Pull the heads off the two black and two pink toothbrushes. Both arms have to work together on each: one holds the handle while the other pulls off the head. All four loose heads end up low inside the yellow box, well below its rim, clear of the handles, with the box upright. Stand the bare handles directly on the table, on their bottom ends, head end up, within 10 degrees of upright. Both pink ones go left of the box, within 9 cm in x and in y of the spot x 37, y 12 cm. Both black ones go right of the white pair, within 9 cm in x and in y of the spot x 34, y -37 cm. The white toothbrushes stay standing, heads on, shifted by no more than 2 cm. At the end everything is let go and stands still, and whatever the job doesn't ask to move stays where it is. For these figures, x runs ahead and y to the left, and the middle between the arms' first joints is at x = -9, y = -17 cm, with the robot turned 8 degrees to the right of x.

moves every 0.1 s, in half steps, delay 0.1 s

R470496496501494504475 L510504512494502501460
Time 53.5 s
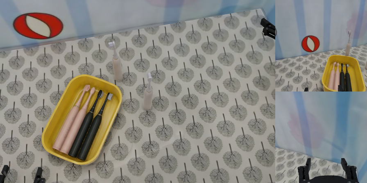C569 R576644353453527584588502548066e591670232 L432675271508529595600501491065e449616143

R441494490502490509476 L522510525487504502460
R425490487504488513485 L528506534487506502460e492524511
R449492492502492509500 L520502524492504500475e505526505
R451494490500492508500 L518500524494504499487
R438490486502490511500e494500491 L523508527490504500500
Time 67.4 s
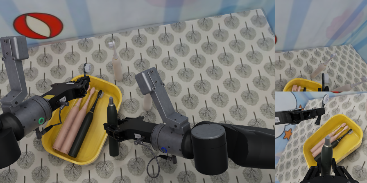C569 R485675297429558539569548554024e611651268 L467667322547560565587458477008e400614208

R563516492519508498490 L516526491492508509492
R564518496521508498490 L514526492492508509492
R570518506525508497490 L514530491490510510492
R565520503520508494490 L514526492490508508492
R564520508520508494490 L511526494492508509492
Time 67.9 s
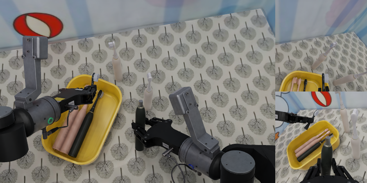C569 R501678299434550556574534557024e625645259 L470674319546569556589463473008e401618213

R566516515523508496490 L514530492490508510492
R564520515521508496490 L514528491490508510492
R563522521522508494490e535472468 L516528493492508509492
R566522527524508494490e532474470 L511532494492508509492
R568522530521510496490 L512534492490508508492
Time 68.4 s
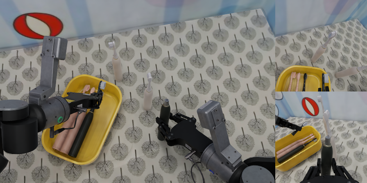C569 R515681305438538569578521558024e633639254 L473681317543576548590468470008e403622217

R562522539519508496490 L509534494490508510492e514528521
R554518549519508496490 L507536495490508510492e514528521
R552514557519508496490 L509538496491508506492
R533508539513504496490 L505528497495504505492
R526506546511504496490 L500530500495504505492
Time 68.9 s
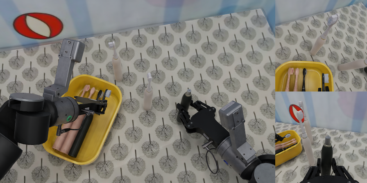C569 R527685315444528578582509556024e637635252 L474689316540583539590472467008e405627222

R523500561511504498490 L496538501495504507492
R526498576513506498490 L496546501493504507492
R516496554510504500490e494508499 L500532500495504503492
R514498554508504500490e492512498 L500530502496504501492e503498515
R516502556508504500490 L499532504497502504492e503496517
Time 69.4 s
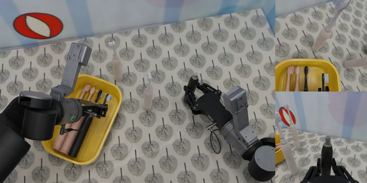C569 R532685329446522581584504554024e636635253 L474698316538586534590474464008e407630225

R517500558508504500490 L497530506497502504492
R513496549508502500490 L501524504
R509494536506502499490 L499520504498500502492
R507504526 L503520505
R502510519 L507518505
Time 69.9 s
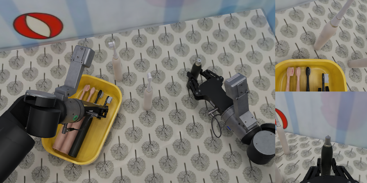C569 R535687339448519583585501553024e634638254 L473704317537587532590476464008e408630228

R503512515 L507516505
R502508511504502501490 L506514503
R502508511 L506514501e500496510
R502510509 L506514501e500494512
R502510509 L503512505
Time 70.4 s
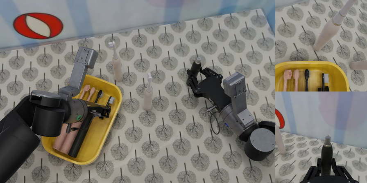C569 R535690342448518584585500552024e632640255 L475707318537587532590475464008e409631230

R500510508 L503512505
R501504506 L504508503
L502504500
hold
hold
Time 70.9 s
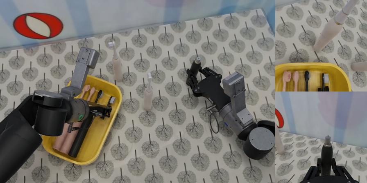C569 R535691342448517584585500552024e632640255 L475708319537587532590476464008e409631231

R500500500500500500523 L502500500500502500514
R500500500500500500523 L500500500500502500508
R500500500500500500519 L500500500500500500505
R500500500500500500505
hold
hold
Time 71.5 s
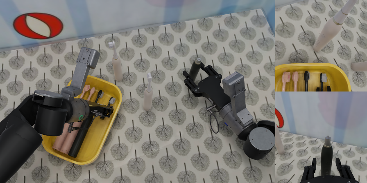C569 R535691342448517584585500552046e632640255 L475708319537587532590475464016e409630231

hold
R517494477 L489480494500500502500
R532488451 L478460488501500504500
R529492447 L475458493
R508492440496498499500 L475476505502498513500
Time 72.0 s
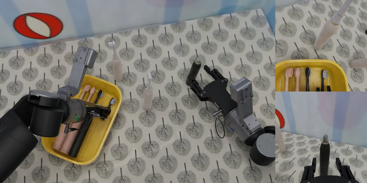C569 R540689336449517584585500552046e635636253 L473703317536588532590477464016e408629230

R491488433492498500500 L470490517500498520500
R487492442491496502500 L482492517501500515500
R480492445491496502500 L486502520502498513500
R476490444492498500500 L486514520500498512500e507492528
R472490446492496500500 L491516517500500512500e506490530
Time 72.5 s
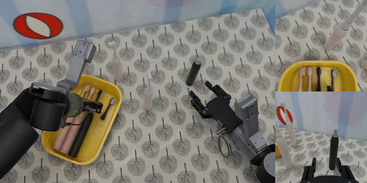C569 R536686321447522582584504554046e639633249 L467704321521592533593491465016e409628233

R484494466496498501500 L489506512500500508500
R489496473496498501500e503504486 L500508508
R487496473 L503514507
R485494473496498501500 L503516505
R488496477 L504514503
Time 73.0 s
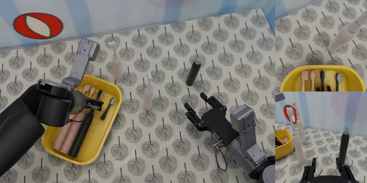C569 R533685315445524580583506555046e639633247 L466707323519592533594493465016e410627237

R490496480496500501500 L502512502e500488512
R491498482 L502508502e500486512
R491496484 L497506506
R493498484498498502500 L499506506
R493498484 L501506504
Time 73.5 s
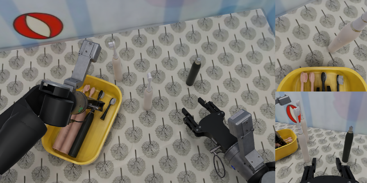C569 R531684312445526580583507555046e639634247 L467709323519593533594493466016e410627238

R494498489 L502504502
R495498493
R497498495
R499498496
hold
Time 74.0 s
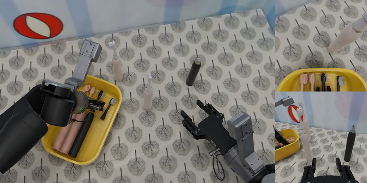C569 R530684310445526579583508555046e639634247 L467709324519593533594493465016e410627238

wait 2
L500502500500500500483
L500502500500500500483
L500500500500500500492
L500500500500500500492
L500500500500500500492
R475496491487496502500 L500470500
R449490480475492503500 L500440500503498496492
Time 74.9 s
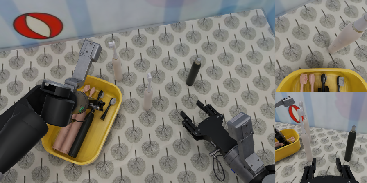C569 R529686309444530577583510556046e638634247 L467708323519593532594492466009e410626238

R442474483478492506500 L496428507505498497492
R442472485480492506500 L493428505505498495492
R438476484476490506500 L497424506508496491492
R442472486480492506500 L495430505507496493492
R440470486480492506500 L493434503513494488492
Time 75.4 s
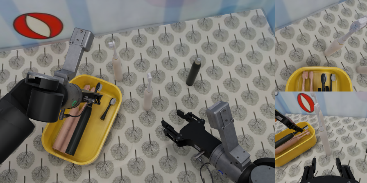C569 R513682302437546562577527558046e634640250 L467689324525589538594487468009e405621232

R434474481475492505500 L492430500516490481492
R445472489482494507500e464540507 L488444498511490484492
R443468491482492507500e458544508 L489454496511492484492
R436476485473492505500 L493454496516490479492
R442470495480494506500 L489466496513490484492
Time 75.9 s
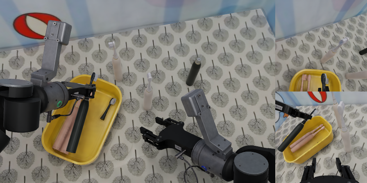C569 R499678296431557545572542555046e623649254 L466676323536578551593474474009e401615222

R442468503482494507500 L489468494511492484492
R436470504476492506500 L491460494514490478492
R443468509482494507500 L487466495511490484492
R446464518483494505500 L491470494509492483492
R440466517477492504500 L493462495514490480492
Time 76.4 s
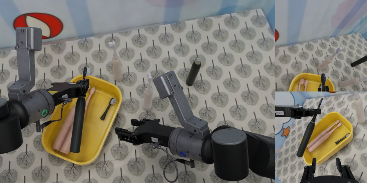C569 R485672295427563527566556550046e607656262 L465667323544565562589461477009e399610211

R440460525480494506500e426516536 L489468494513490484492
R440464525481494504500e426508536 L491470492511492484492
R438466525479494504500 L493466495512492482492
R442466525481496504500 L491470494511492484492
R463476521489498504500 L495482495506494491492
